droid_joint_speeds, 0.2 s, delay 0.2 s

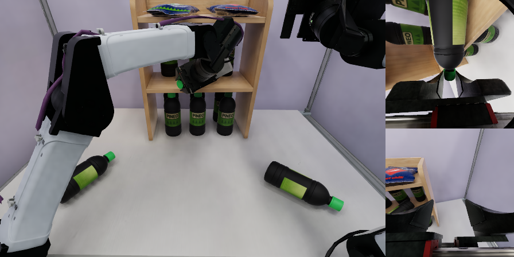R joints 16 69 65 14 30 -6, 403 -278 420, 96 -24 16, -24 -97 2, 87. L joints -46 127 128 -52 -50 28, 456 41 248, 83 24 -50, -36 -44 -82, 29. Camera -137 7 459, 84 0 -54, 0 -100 1

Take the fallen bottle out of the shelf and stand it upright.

[0.00, 0.00, 0.00, 0.00, 0.00, 0.00, 0.00, 0.00, 0.01, 0.01, 0.00, 0.00, 0.00, 1.00]
